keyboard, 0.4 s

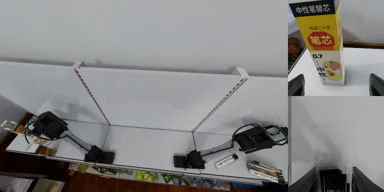R 820 852 223, 27 96 0, 1 0 -100, 41. L -825 778 315, -97 21 -12, -10 10 99, 75. Camera 882, 0 78 62, 100 0 0

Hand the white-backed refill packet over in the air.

L> r5 s1 j1
